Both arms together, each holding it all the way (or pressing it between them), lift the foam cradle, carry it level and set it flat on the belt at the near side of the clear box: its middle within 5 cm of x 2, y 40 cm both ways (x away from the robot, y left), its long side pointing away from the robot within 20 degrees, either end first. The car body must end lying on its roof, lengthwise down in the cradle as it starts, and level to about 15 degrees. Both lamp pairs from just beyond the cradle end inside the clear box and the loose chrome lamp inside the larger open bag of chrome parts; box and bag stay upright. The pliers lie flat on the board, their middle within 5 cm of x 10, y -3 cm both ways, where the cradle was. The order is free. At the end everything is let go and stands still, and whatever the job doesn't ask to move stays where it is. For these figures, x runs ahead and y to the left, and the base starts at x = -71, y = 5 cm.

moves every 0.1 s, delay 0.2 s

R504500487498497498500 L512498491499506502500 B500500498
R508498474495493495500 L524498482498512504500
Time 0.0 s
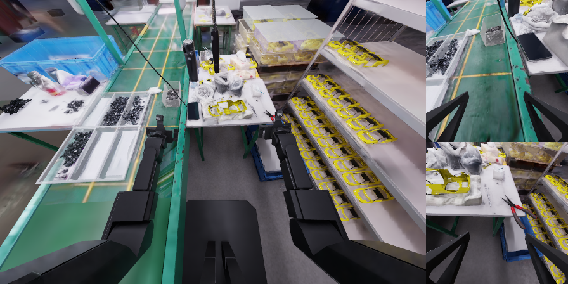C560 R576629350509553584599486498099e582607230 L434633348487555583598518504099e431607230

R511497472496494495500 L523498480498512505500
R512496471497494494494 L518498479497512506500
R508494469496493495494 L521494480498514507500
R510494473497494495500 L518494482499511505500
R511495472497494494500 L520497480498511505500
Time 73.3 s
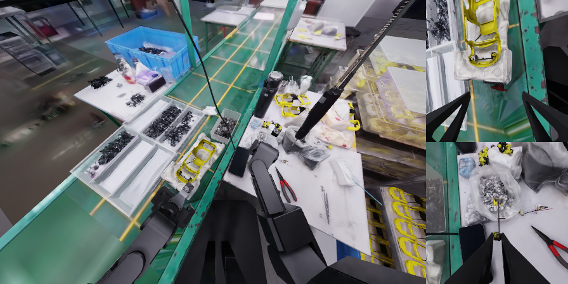C559 R557632315529585543582501443014e565612227 L468630265499588548578531445093e410589189

R483497528501492500490
R483499525500492499490
R478501529499490500490
R474498537499488500490
R484496528500492500490
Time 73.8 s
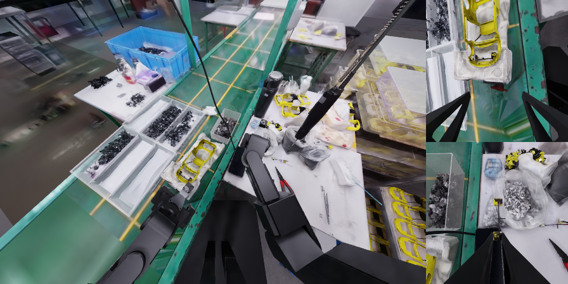C559 R547632327520586547591501459014e565611237 L468630265499588548578531445093e410589189

R483499525499493500490e503493529
R478502527497491500490e502491533
R477498537498488498490
R488497528499493499490
R487501525498493499490
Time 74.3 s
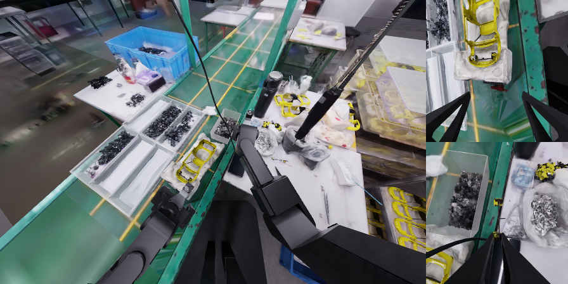C559 R536631340510587548597502476014e565608250 L468630265499588548578531445093e410589189

R480504528497490499490
R477500537498489499490
R483497528499493500490e499485533
R481502524497492500490e499484532
R479507527497488498490
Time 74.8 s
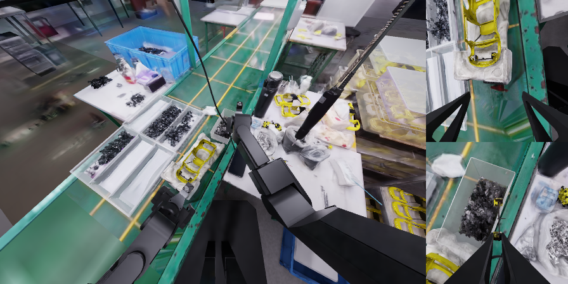C559 R529632352503588547600502490014e565604263 L468630265499588548578531445093e410589189

R486506532497490497490
R490515527498495499490
R491527520
R493526509497501500490
R496519505497501500490e495492512
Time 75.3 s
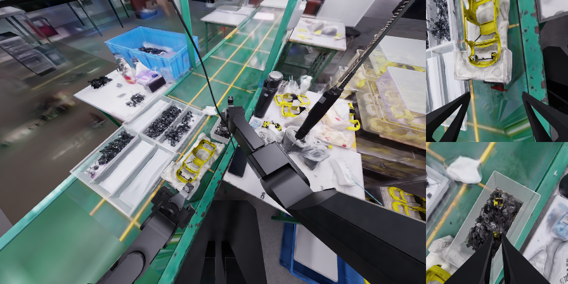C559 R522639363498589546600500505014e564598274 L468630265499588548578531445093e410589189

R498511510e499491513
R500504510500500498514
R503501506499501499511
R501497505500500499510
R500496506
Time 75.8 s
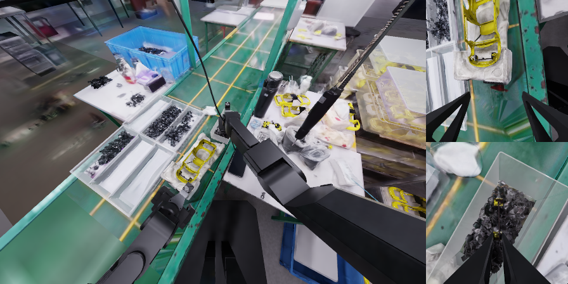C559 R521646363497590544600501504023e562596276 L468630265499588548578531445093e410589189

R500496506
R501496506
R500488503
R499481498
R499461496
